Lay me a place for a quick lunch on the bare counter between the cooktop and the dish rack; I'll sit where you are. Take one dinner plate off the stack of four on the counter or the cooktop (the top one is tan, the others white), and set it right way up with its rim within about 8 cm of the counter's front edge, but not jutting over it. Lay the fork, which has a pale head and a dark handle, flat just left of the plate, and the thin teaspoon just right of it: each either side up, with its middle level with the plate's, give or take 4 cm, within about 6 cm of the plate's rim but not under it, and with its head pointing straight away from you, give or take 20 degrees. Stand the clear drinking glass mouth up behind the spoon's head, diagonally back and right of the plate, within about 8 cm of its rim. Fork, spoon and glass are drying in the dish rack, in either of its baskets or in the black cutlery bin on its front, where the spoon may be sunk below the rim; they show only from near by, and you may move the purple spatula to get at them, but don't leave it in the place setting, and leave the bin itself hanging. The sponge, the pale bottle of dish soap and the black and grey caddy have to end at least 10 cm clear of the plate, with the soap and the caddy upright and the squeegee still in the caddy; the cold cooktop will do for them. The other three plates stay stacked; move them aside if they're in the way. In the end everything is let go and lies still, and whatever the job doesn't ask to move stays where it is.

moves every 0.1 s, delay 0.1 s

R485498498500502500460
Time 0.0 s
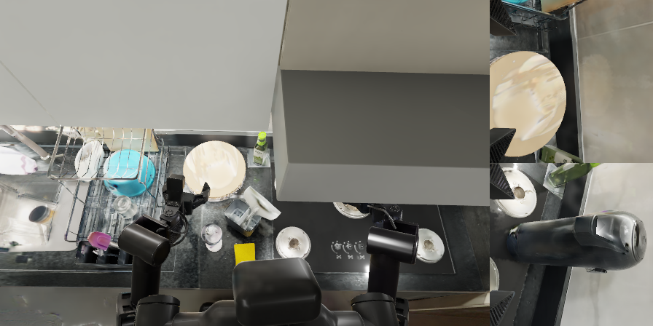C564 R596769365476560576595500530103e598758244 L458768363511559580599500487103e434759244

R471497495501504500460
R459494494502503501462
R472497495501502501478
R473498495501501501493
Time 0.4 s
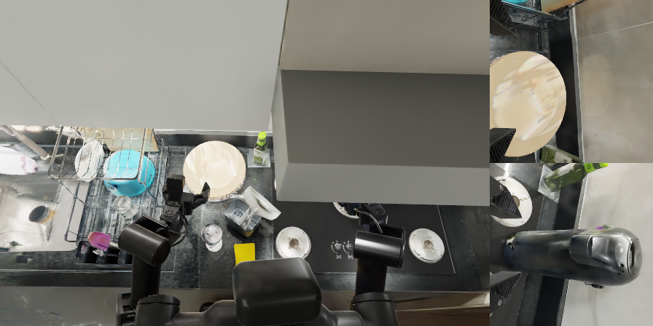C564 R586768363481559578597499525064e591760243 L458768363511559580599500487103e434759244

R470498494501504501500
R460497493501503501500
R471497495e486502499
R472498494500501501500
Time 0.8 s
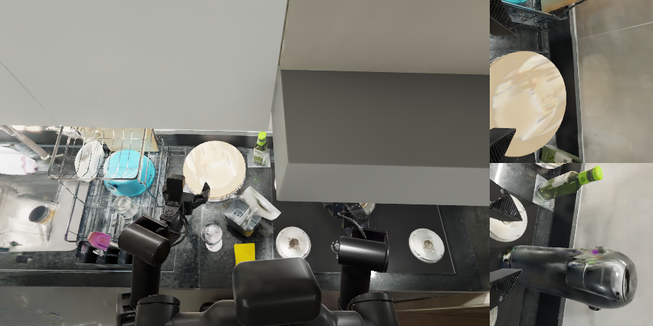C564 R575766361484558580598500520060e582762242 L458768363511559580599500487103e434759244

R470498492500504501500
R459496491501502502500
R472497494
R472499492
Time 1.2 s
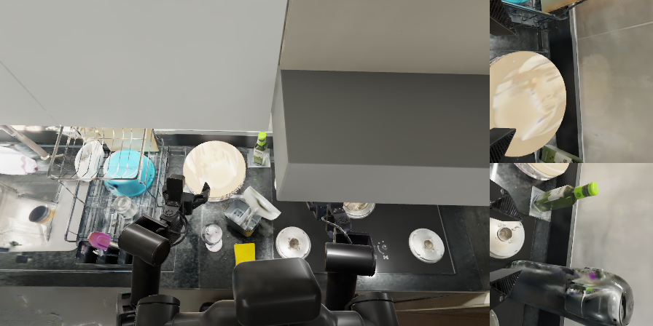C564 R563765359487557581599500516060e574762240 L458768363511559580599500487103e434759244

R470498489501499500500
R463497487
R477499491
R478498490500497501500
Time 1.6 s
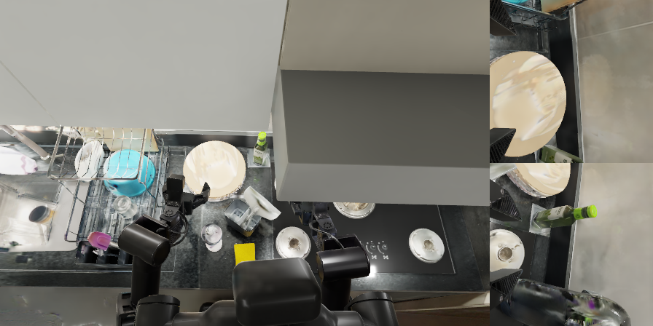C564 R551764355486556582599500517060e572762237 L458768363511559580599500487103e434759244

R472497486501495501500
R466497483501494501500
R477499487500496500500
R477499486500494500500
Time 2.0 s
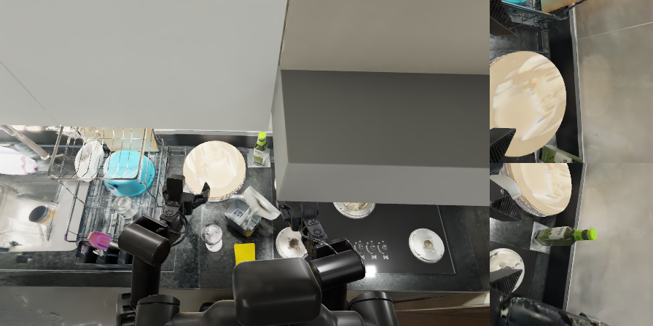C564 R541763350480555581597501523060e571762234 L458768363511559580599500487103e434759244

R473498482501492500500
R468498479501490500500
R479499485500493500500e513499498
R480498485500491500500e518499500
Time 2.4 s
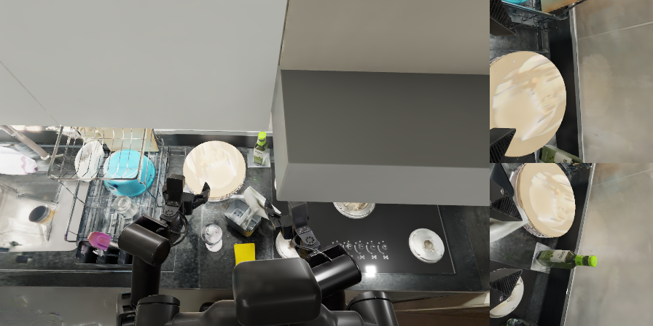C564 R530762343471554579594502533060e574762231 L458768363511559580599500487103e434759244

R481497483501489499500
R475496480501488500500
R473497478501487501500
R471497476501485501500
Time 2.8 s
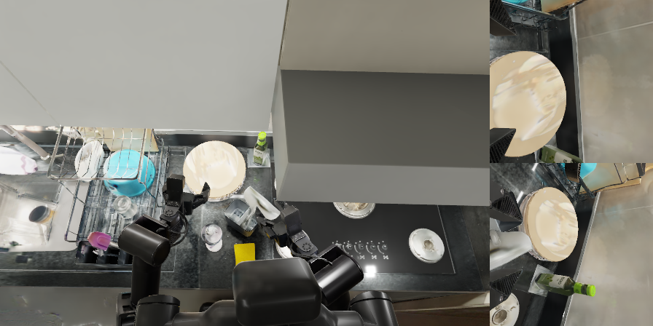C564 R520760336459553574588501548060e581761231 L458768363511559580599500487103e434759244

R477499479501487500500
R477497480501488500500
R474497477501486500500e521497514
R476496480501487500500e520497515
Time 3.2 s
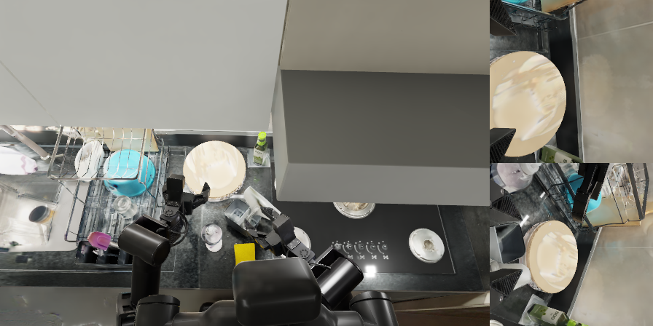C564 R509760326444552565577502564060e588760232 L458768363511559580599500487103e434759244

R481497484502489499500
R477497481502488499500
R477498480501488500500
R486499489501493500500
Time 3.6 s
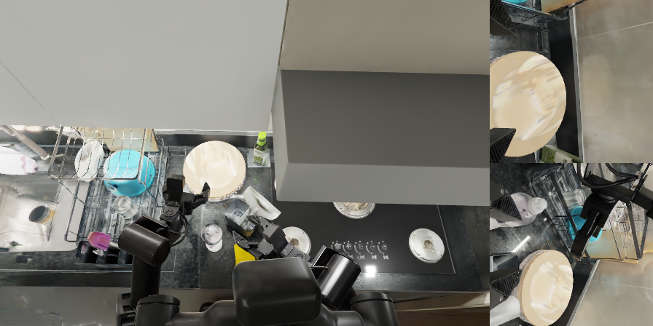C564 R500758318434551555564501577060e594759238 L458768363511559580599500487103e434759244

R490500492500494500500e508498513
R489499491500493500500e509497516
R492498496502495499500
R492499495501496499500
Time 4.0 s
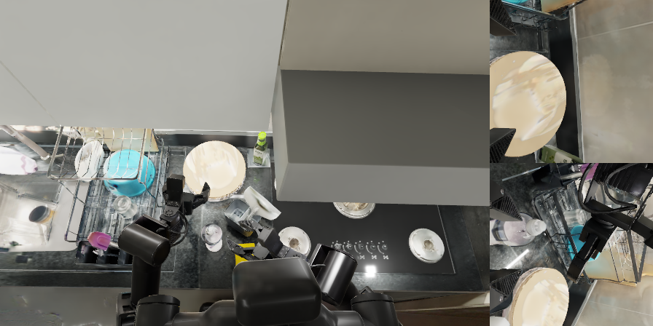C564 R495758314428550548556501583060e597759243 L458768363511559580599500487103e434759244

R492500493500496500500
R493499494500497500500
R494500495500497500500e508497511
R494499495501497500500e510496513
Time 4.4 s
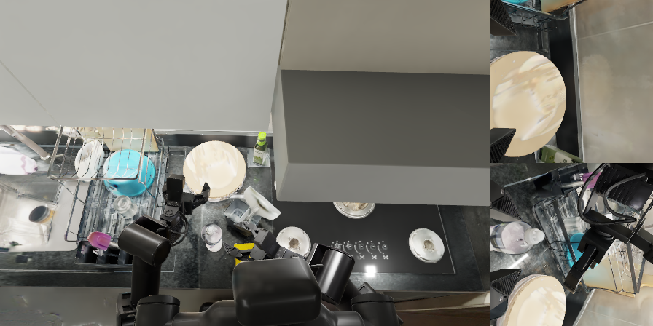C564 R491757311426550545552501585060e597758245 L458768363511559580599500487103e434759244

R498500500502498499500
R496500497
R498501498
Re503498504
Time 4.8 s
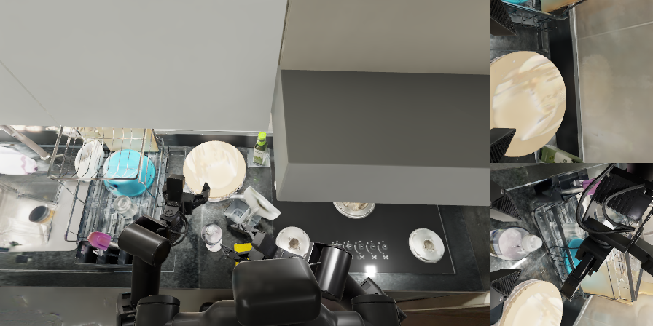C564 R490757310425550543550499587060e599757249 L458768363511559580599500487103e434759244

Re503498504
R501500502
hold
hold
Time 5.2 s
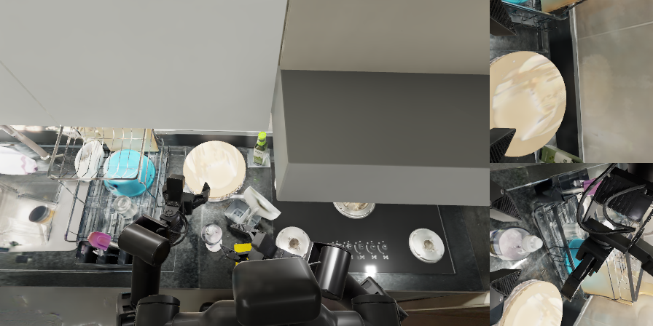C564 R490757310425550543550499587060e600757249 L458768363511559580599500487103e434759244

hold
hold
R491507506
R481514511
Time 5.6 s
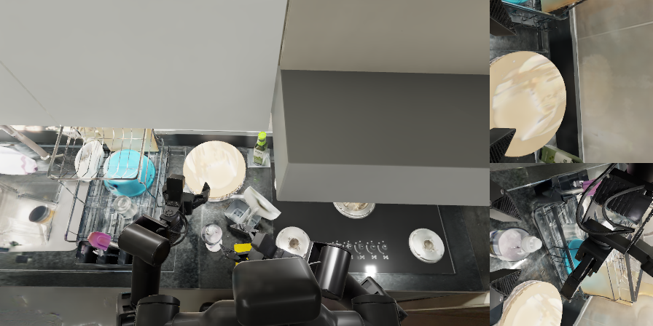C564 R489758310425550543550499587060e599757250 L458768363511559580599500487103e434759244

R476516509
R479513507
R483510506e495499514
R490505503e499498511
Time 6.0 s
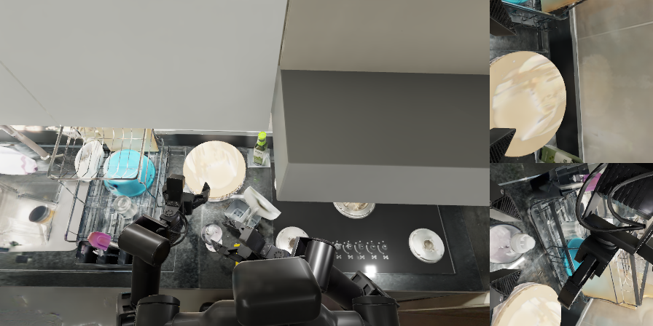C564 R482763314425550543550499587060e596758254 L458768363511559580599500487103e434759244

R493505503
R492505503
R492506503
R492504502
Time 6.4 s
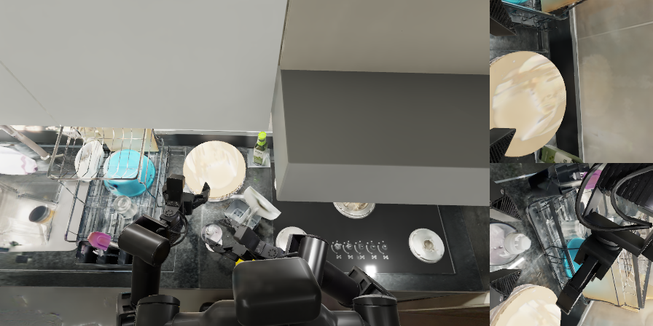C564 R479765316425550544550499587060e595758257 L458768363511559580599500487103e434759244

R493504501
R492503501
R493503501
R494503501
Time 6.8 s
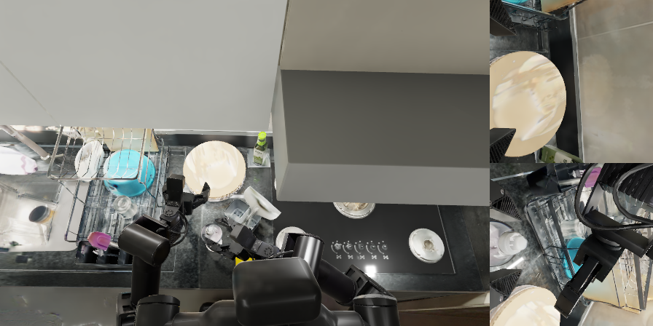C564 R476767317425550544550499587060e594758258 L458768363511559580599500487103e434759244

R496502500499499500460
R498500499499499500460
R499499499500499500460
R499500499500500500468
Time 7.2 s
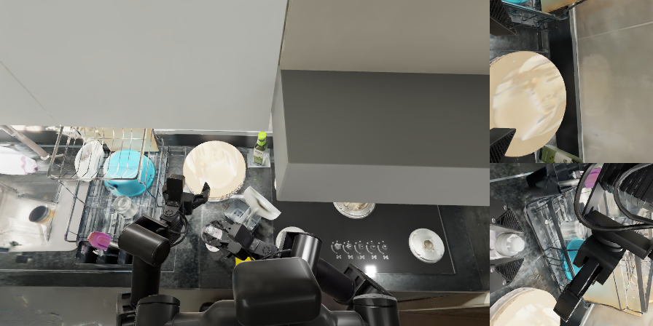C564 R475767318425550543549500587030e593758259 L458768363511559580599500487103e434759244

R499500499500500500472
R499500499500500500472
R500500499500500500472
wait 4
R501486499
R502472499
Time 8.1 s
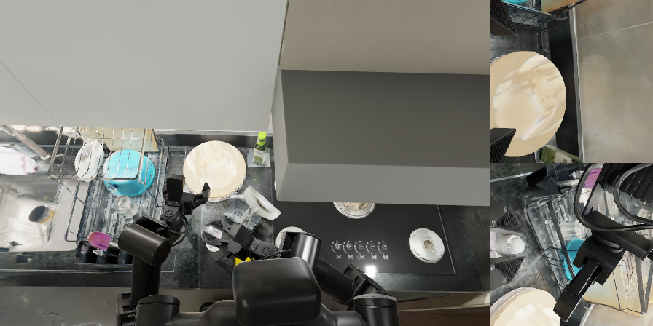C564 R475767317425551542549500587028e593758259 L458768363511559580599500487103e434759244

R511467496501496502490
R522470492502493503490
R529480490502493501490e538486508
R530484490502493501490e545481507
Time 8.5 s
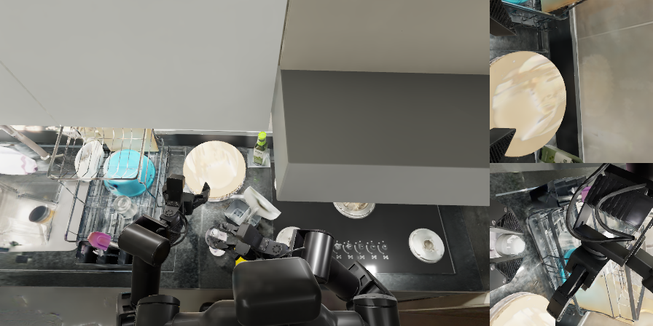C564 R481758312422551535542501591028e596756261 L458768363511559580599500487103e434759244

R532485492502492500490
R534487492502492500490
R521489497502496501490
R523494499502497500490
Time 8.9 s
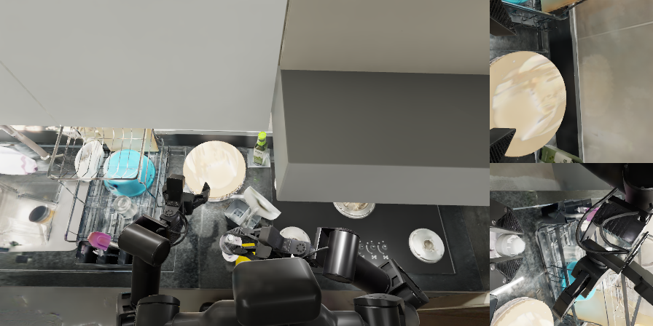C564 R493754307418551526531501595028e614747260 L458768363511559580599500487103e434759244

R529492495501495500490e545465488
R537493497501495499490e550455483
R525496501
R524498504501499500490
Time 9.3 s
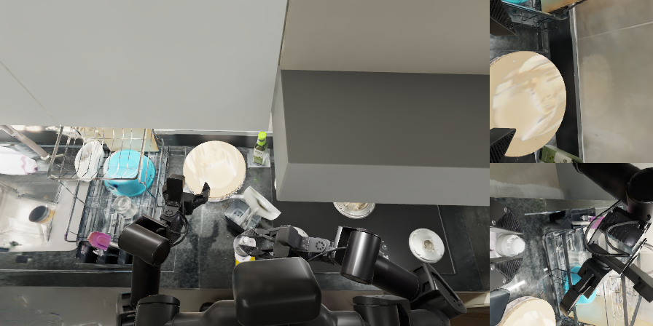C564 R504752305416551521524500597028e629734256 L458768363511559580599500487103e434759244

R530495504500498501490
R538500507500499499490
R525501506
R525501505500499499490
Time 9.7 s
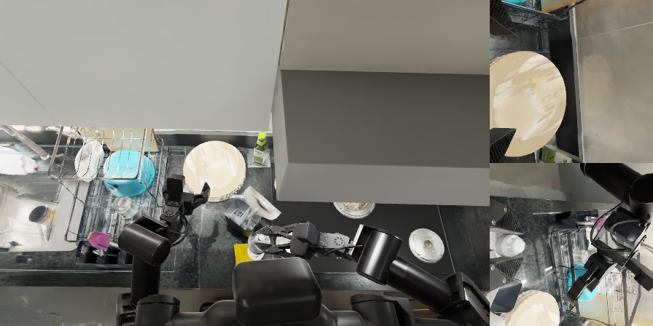C564 R515751306416550519522500598028e640720248 L458768363511559580599500487103e434759244

R530497506e518453484
R538501509500499499490e512464477
R524504503
R524502505
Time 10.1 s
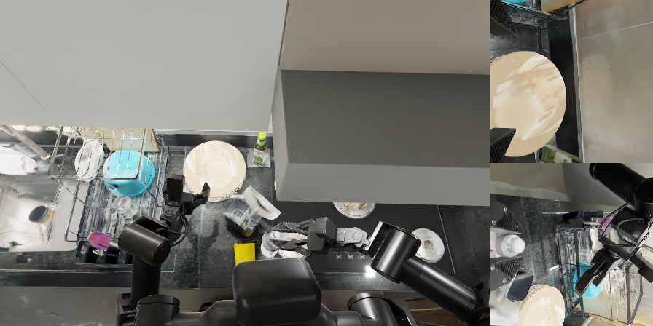C564 R527751309416551517519499598028e645708241 L458768363511559580599500487103e434759244

R530497507
R536497512501503501490
R523497508
R523497508
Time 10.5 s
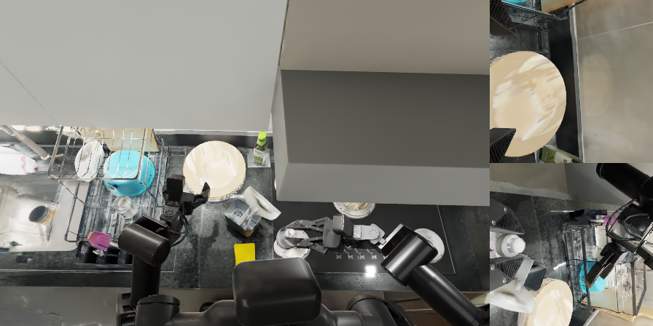C564 R538751311416551517520500598028e643711230 L458768363511559580599500487103e434759244

R530497509501502501490
R537498513501504500490
R523498508
R523498509501504501490
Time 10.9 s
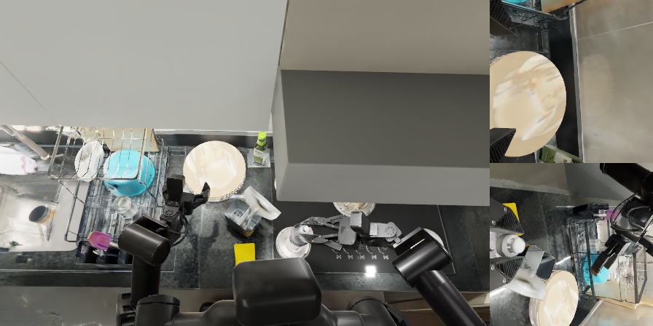C564 R550751314416551519523500597028e640713224 L458768363511559580599500487103e434759244

R529497509501504501490
R537498513500506500490
R523497509501504500490
R523498509501504500490
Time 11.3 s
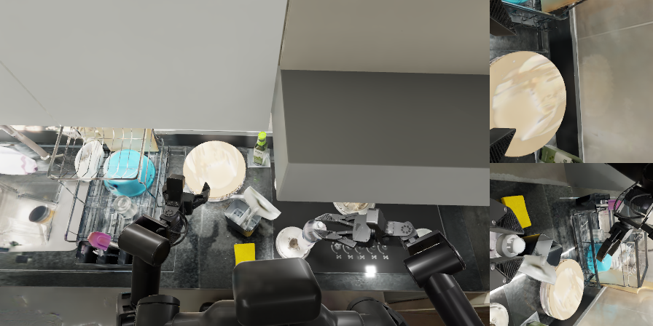C564 R561751317417551524528500596028e639715219 L458768363511559580599500487103e434759244

R529498510501505501490
R537499515501508500490e493509491
R523498509501505500490e494508495
R523496510501505500490
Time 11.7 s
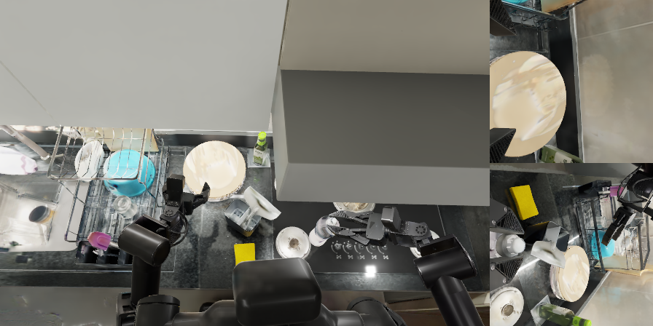C564 R572752321419551530535501594028e637716216 L458768363511559580599500487103e434759244

R530496512501506500490
R537496515501508500490
R523496510502505500490
R523496510502505500490
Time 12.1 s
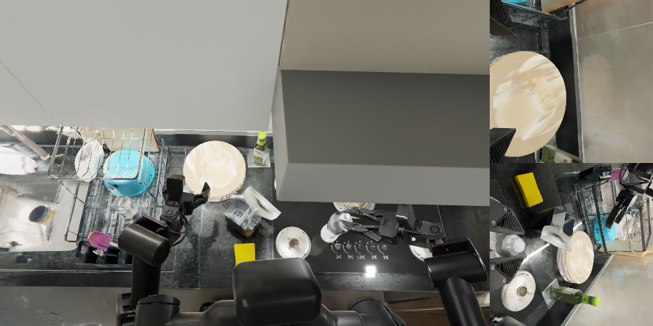C564 R583752324422551537543501590028e636717215 L458768363511559580599500487103e434759244

R529496511501506501490
R536496514501507500490
R523495510502504500490
R523495510502505500490e498507503
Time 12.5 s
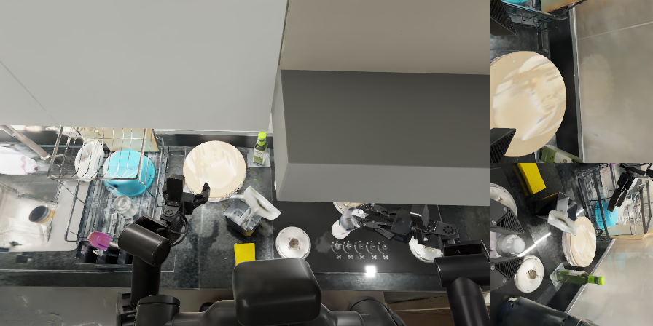C564 R594753328425551543550501586028e635718215 L458768363511559580599500487103e434759244

R530496512501506500490e498507504
R537496515501508500490
R523495510502505500490
R523496509502505500490
